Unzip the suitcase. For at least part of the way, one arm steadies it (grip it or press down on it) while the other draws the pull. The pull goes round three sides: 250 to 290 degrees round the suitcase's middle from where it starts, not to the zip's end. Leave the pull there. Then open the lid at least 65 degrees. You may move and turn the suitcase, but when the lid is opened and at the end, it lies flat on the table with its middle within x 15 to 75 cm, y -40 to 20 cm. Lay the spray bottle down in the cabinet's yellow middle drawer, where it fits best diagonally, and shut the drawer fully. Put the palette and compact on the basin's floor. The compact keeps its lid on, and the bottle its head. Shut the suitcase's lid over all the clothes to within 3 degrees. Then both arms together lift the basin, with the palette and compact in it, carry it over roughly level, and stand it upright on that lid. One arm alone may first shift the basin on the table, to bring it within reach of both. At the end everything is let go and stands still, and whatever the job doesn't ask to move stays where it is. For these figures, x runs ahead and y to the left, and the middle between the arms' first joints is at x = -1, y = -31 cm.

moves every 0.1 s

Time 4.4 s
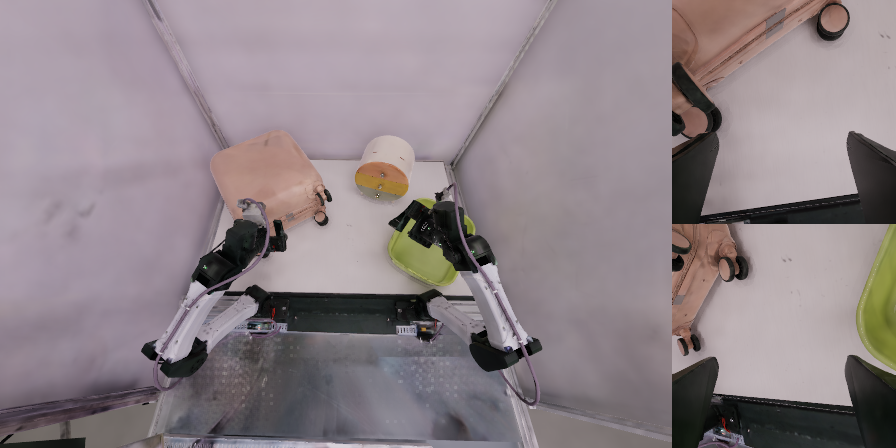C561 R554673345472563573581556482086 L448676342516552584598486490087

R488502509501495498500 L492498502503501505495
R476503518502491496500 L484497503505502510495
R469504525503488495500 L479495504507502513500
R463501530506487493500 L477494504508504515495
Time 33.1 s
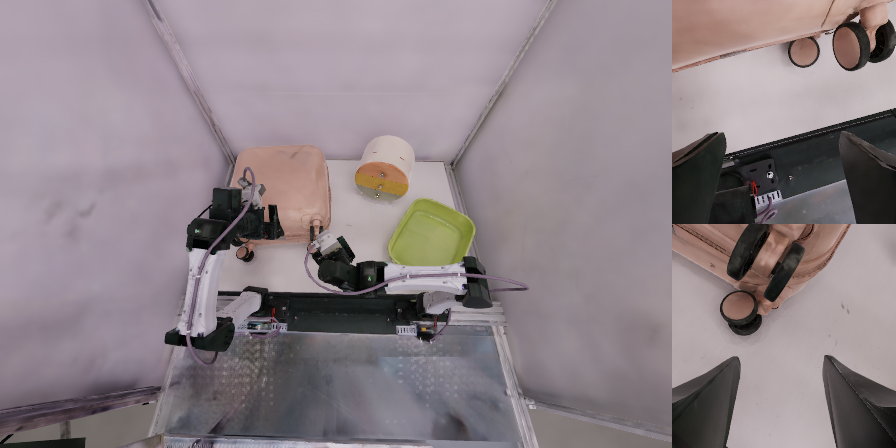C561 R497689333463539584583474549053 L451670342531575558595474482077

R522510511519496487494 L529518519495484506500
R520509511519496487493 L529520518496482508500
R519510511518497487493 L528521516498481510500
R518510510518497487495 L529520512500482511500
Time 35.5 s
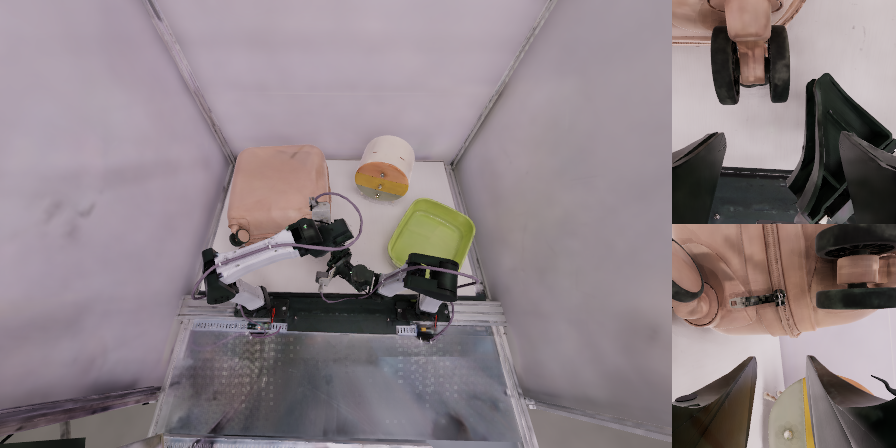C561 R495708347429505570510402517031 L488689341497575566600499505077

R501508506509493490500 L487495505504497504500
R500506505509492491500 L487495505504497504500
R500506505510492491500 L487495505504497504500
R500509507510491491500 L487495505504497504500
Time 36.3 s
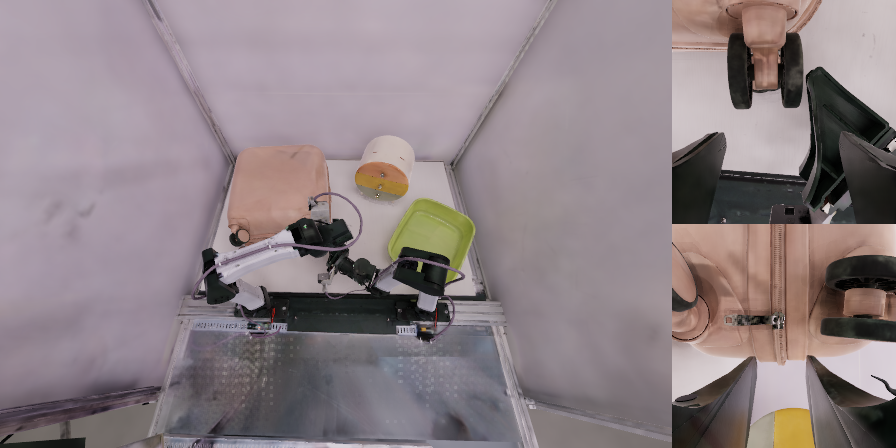C561 R492708349420502560500400503031 L486688342494573568600502507077

R508508501501500496500 L495497502
R508509502501501496500 L497497502
R509509502501501496500 L498497502
R509509503500501496500 L498498502
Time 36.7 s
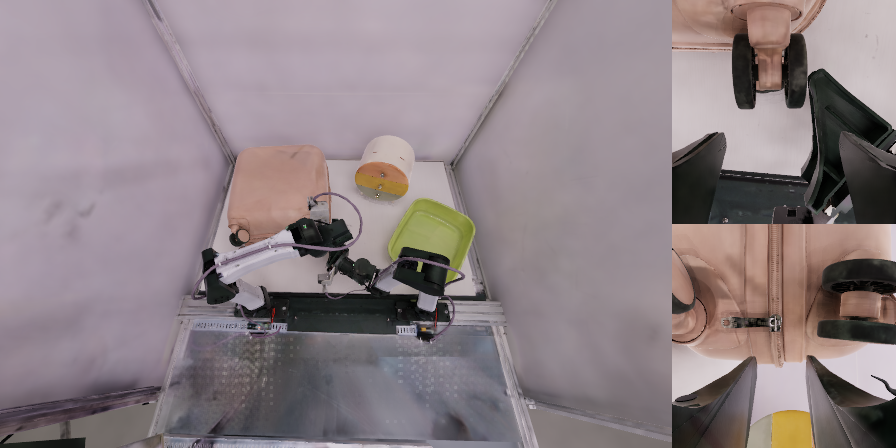C561 R491708349419501559500400502031 L486688342493573568600503507077

R509510503500501496500 L498498502
R509511503500502496500 L498498502
R510511503500502496500 L498498502
R510511503500502495500 L498498502
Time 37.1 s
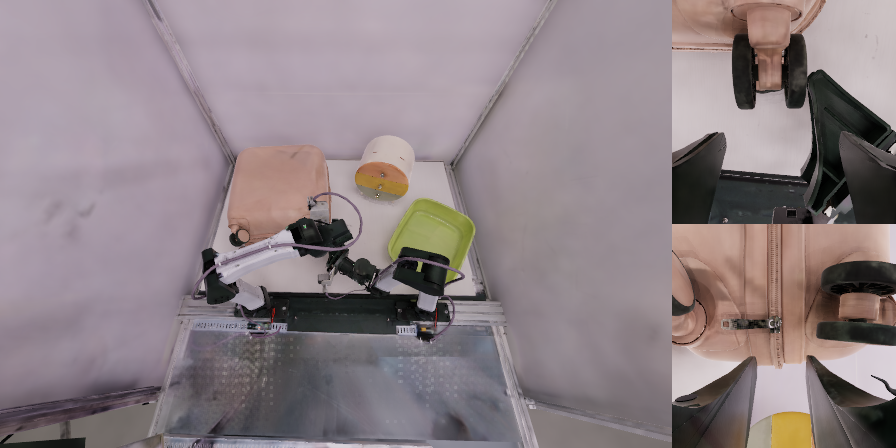C561 R491708349419501559501400502031 L486688342493573568600503507077

R510511503500502495500 L498498502
R510511503500502495500 L498498502
R510511503500502496500 L498498501
R510511503500502496500
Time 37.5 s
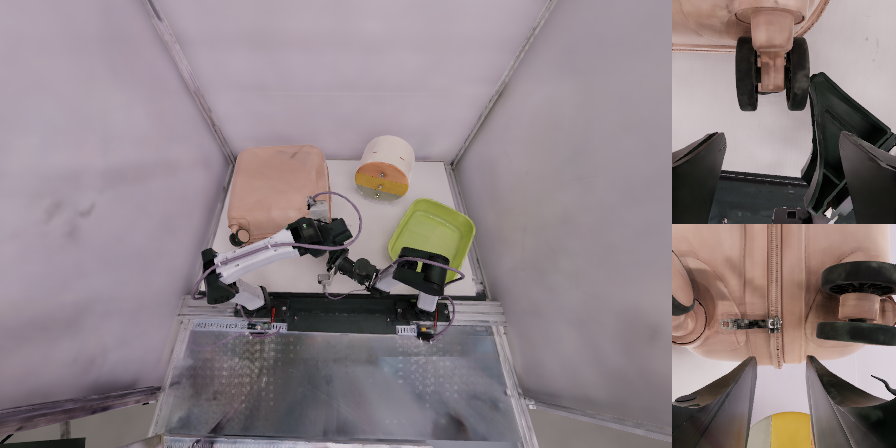C561 R491708349419501559501400502031 L485688342493572569600502508077

R510511503500502496500
R510511503499502495500
R510511503499502495500
R509510504499502496500
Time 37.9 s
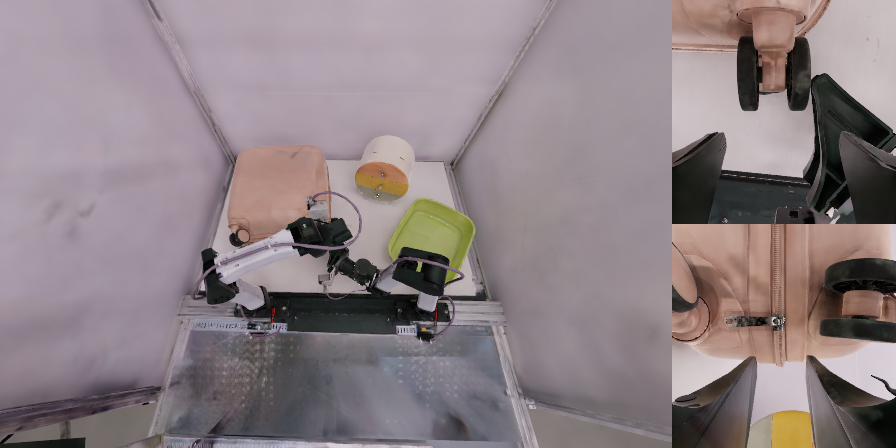C561 R492709349419501559500400502031 L485688342492572569600502509077

R508508504500502496500
R508508504500502496500
R507508503500502496500
R507508503499502496500
R507508503499502496500
R507508503499501496500
R497509509499501496500 L499507506
R490509514499501496500 L497512511
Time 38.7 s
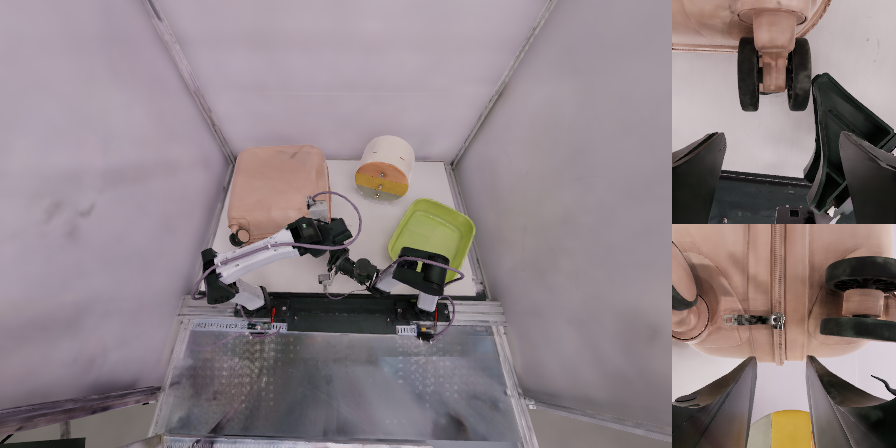C561 R492709349419501559500400502031 L485687343492572569600502509077

R484509518499502497500 L497516515
R486507516499502497500 L498517511
R490507512499501496500 L502517509499503501500
R495508510499501496500 L503517508499504500500
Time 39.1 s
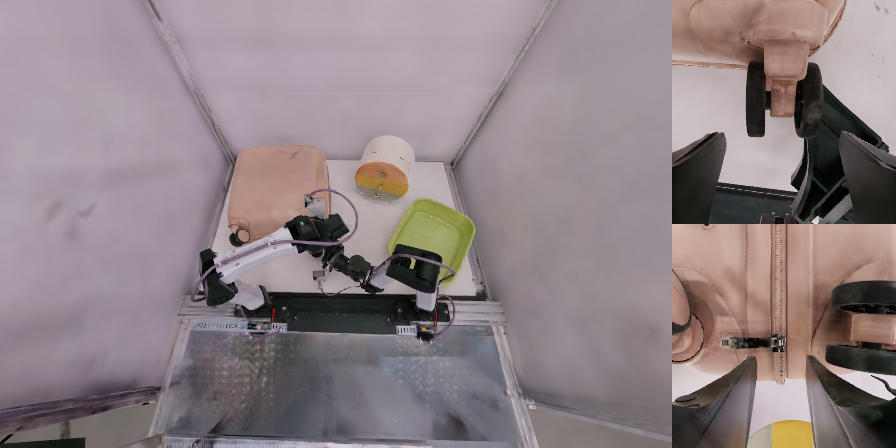C561 R487709352420501559500400502031 L483690347491571569599502512077

R495508510499501496500 L502518508499504501500
R495508510499501496500 L501517507498504500500
R496508509499501496500 L503514505498504500500
R498506508499501496500 L504514504498504500500
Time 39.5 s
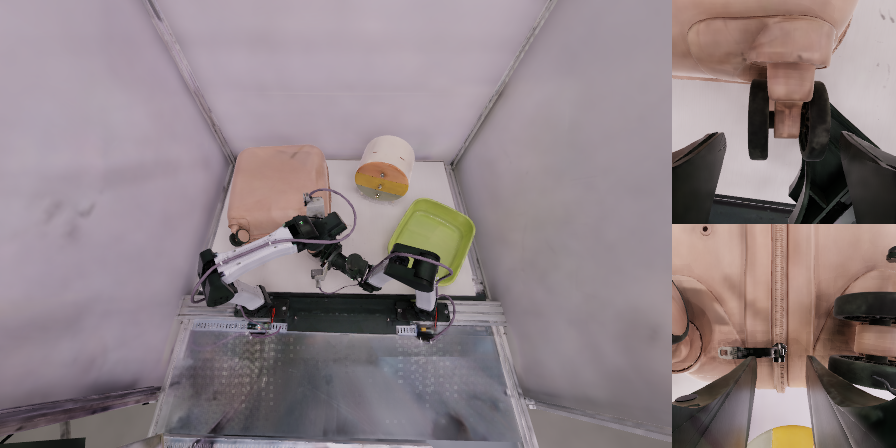C561 R485709354419501559500400502031 L482692350490570570599502512077

R499507507499501496500 L504515503497504499500
R500507506499501496500 L503516503497504500500
R501507506499501497500 L503515501497503500500
R501506506500502497500 L505512499497503499500
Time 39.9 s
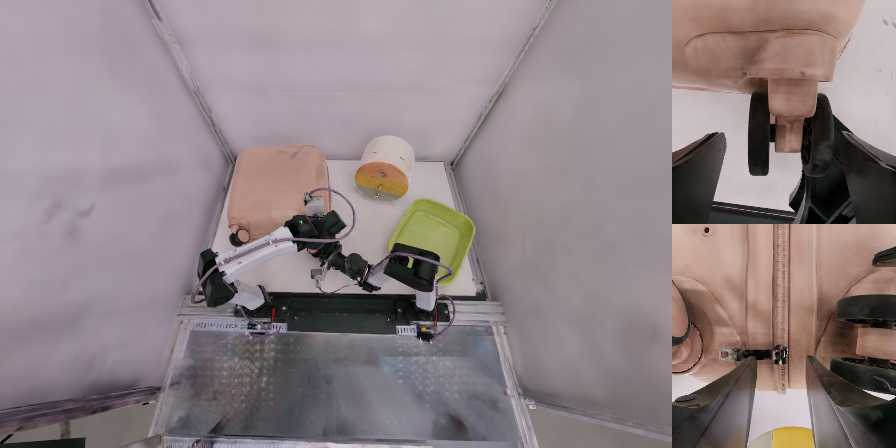C561 R485709354419502559499400502031 L482694352490570571599502512077

R501506506500502497500 L506511497496504499460
R501505506500502497500 L505511496496504499460
R501503506500501498469 L504511496496504500460
R500503506500501498469 L502512496496503501460
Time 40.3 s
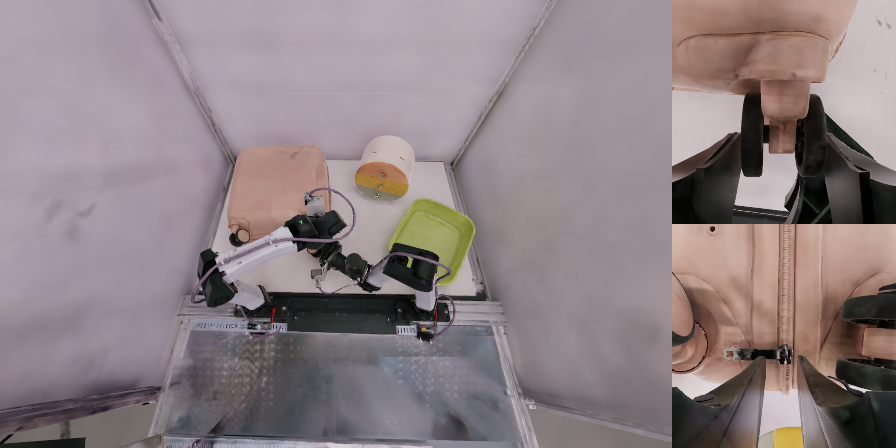C561 R485710354419502559499400502016 L483694352491570571599501511050

R501503506500501498482 L502511496496503501460
R501505506499502497489 L502512496496503501460
R501505506499502497489 L502511496496503501490
R501505506499502497489 L502511496496503501490
R501505506499501497490 L502511496496503501490
R501505506499501497490 L502511496496503501490
R501505505499501497490 L502511496496503501490
R501505506499502497490 L502511496496503501490
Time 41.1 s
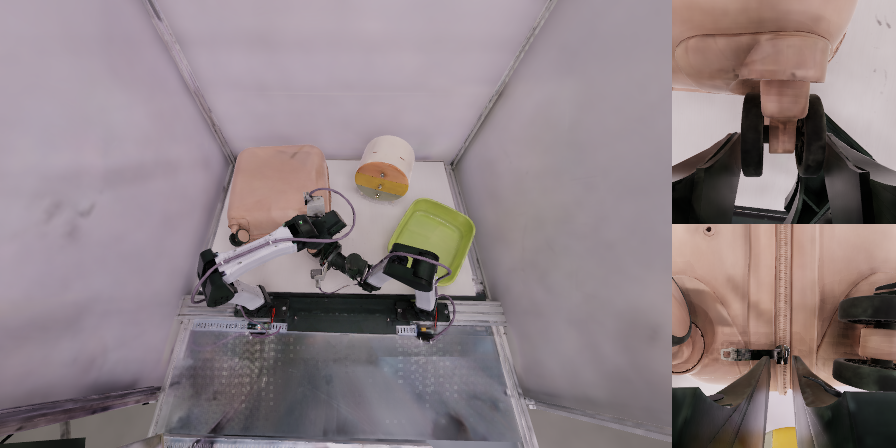C561 R485710354419502559499400501012 L483694352492570571599501511050

R501505506499502497490 L502511496496503501490
R501505506499501497490 L502511496496502501490
R501505505499501497490 L501511496496502501490
R501505505499501497490 L501510496496501501490
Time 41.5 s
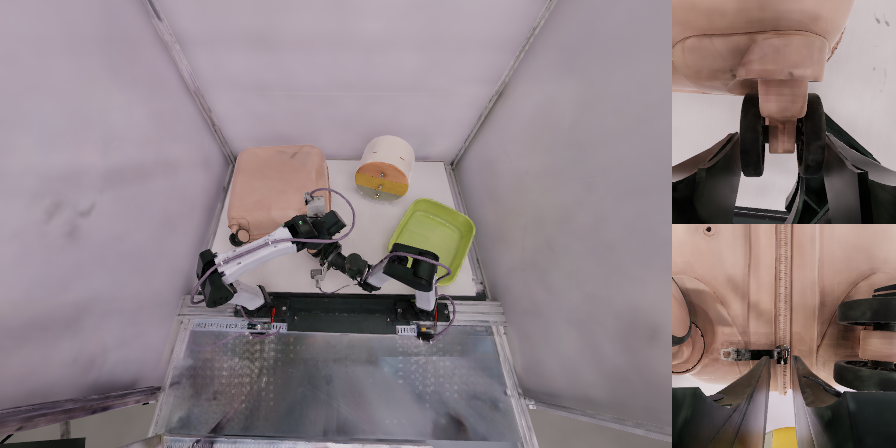C561 R485710354419502559499400501012 L483694352493570571600501509049

R501505506499502497490 L501510496496501501490
R501505506499502497490 L501510496496501501490
R501505506499502497490 L501510496496501501490
R512503512500502498490 L500511495495501497490
R523502519500503498490 L499512494493501493490
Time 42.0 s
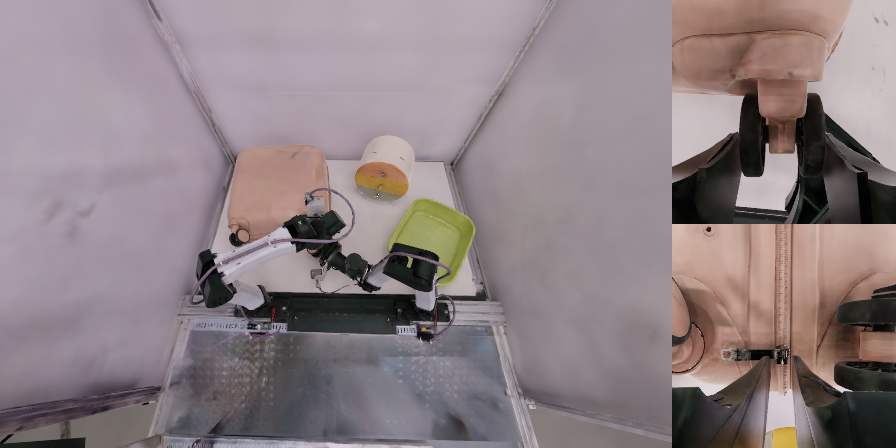C561 R485710354419502558499400501012 L483694352494570571600499509049

R532501529500504499490 L500513493491501488490
R540501537500506499490 L500513492488502486490
R542500546500507499490 L500513491487502488490
R543499553500508499490 L500513489487503490490
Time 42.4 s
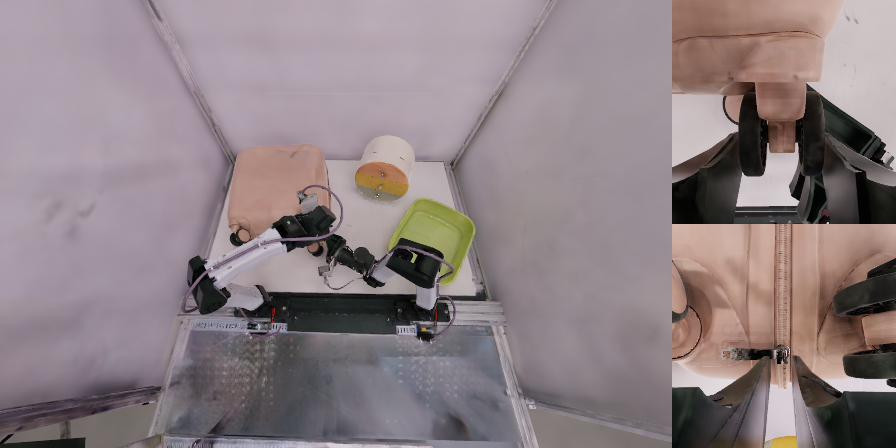C561 R489710358414501552499400501012 L484694353507573568598483509048

R539499560500508499490 L500513487489503495490
R534498563500507499490 L500512483490504497490
R523498562500506499490 L500512481490504500490
R513498561500504499490 L500512480490505501490
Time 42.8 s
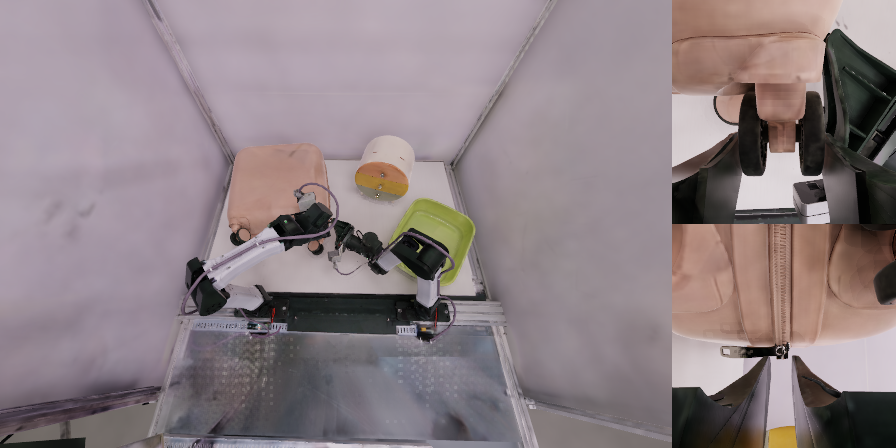C561 R497710373415501552499400501012 L485694355509573568597478510048

R506498557500501499490 L499513480490505502490
R502498553500499499490 L499513479490505502490
R501498550500496499490 L497514478489505503490
R502498549500494498490 L495514477489505504490
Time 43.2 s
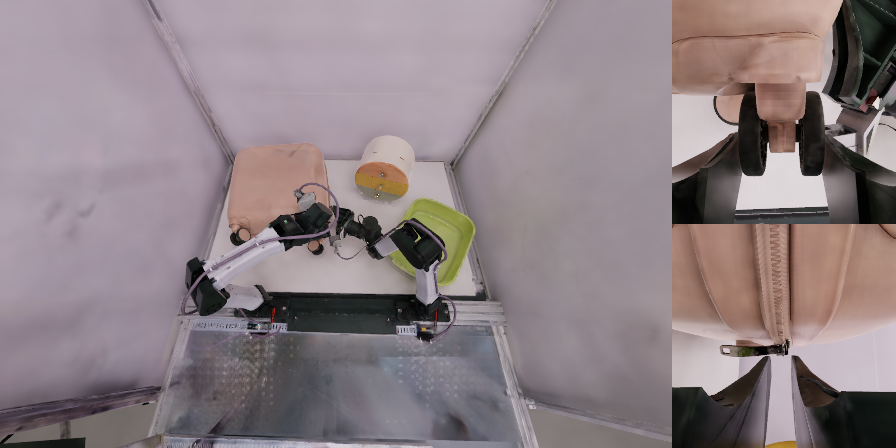C561 R497710388413502549499400502011 L485694355509573568597478510048

R501498547500491496490 L490516475490505508490
R501498545499490495490 L486517473491506513490
R502498539499491493490 L478517470493507520490
R502498534498492491490 L470518466494508528490
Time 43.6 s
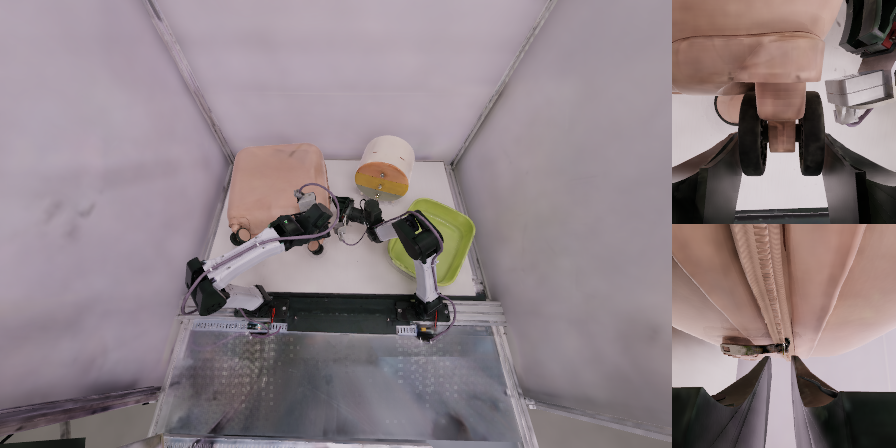C561 R496710399408506538496400504011 L484694354508572569598480509048

R503497524498494488490 L458518460495513533490
R504497518498496485490 L447518455494517536490
R505498506499500487491 L436518452492521536490
R506498501498502490491 L441518456490519533490
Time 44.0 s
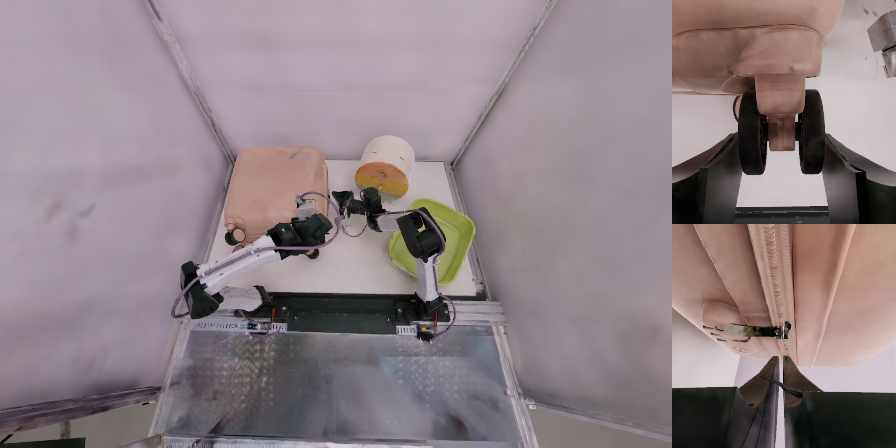C561 R496710405407515534485401504000 L478694348504570572600494500048

R505499489498502492500 L438517459490519533490
R506498489498502494500 L447517469491515530490
R500500500500500500500 L500500500500500500490
R500500500500500500500 L500500500500500500490
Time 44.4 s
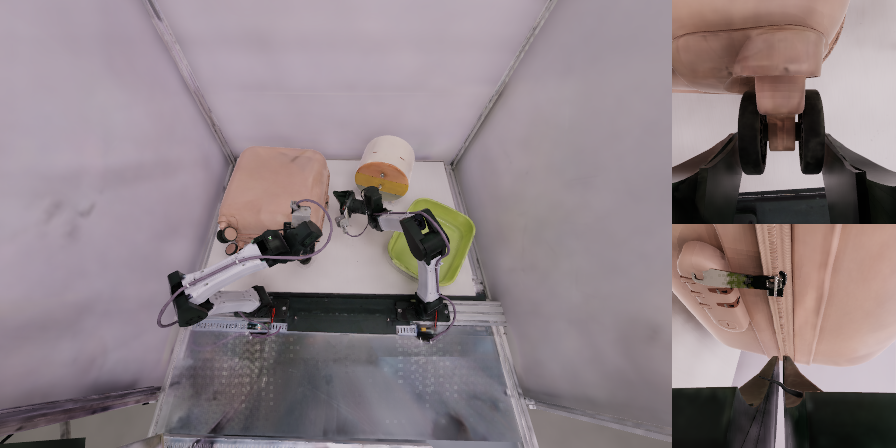C561 R498709404408518535482402504000 L471694343504570571600503491048

L504500502
L504501501
L504501501
L504501501
R501503492498501501527 L500504494498505502490
R503506484496503502527 L496507487497512506490
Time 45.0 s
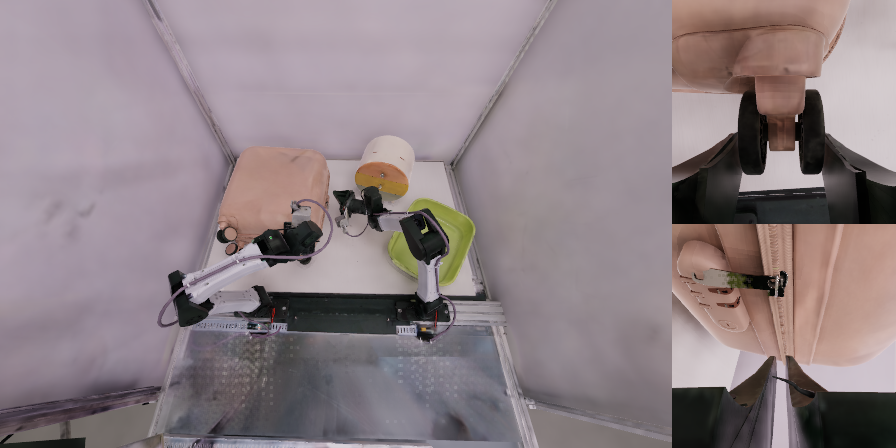C561 R498709404408518536482402504015 L471694343504570571600503491048

R506507476496504502528 L492509481495517509490
R507506470496505501507 L488511475493523514490
R507493467499505502500 L481512471490526520490
R508481466502506503500 L477513469489529524490
